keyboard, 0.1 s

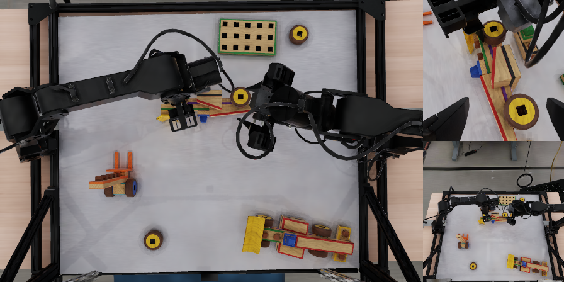R 77 681 84, -65 74 20, 27 -3 96, 65. L -87 779 116, 0 100 0, -25 0 97, 51. Camera 858, 0 100 0, 100 0 0

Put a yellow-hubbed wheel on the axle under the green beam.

L> z14
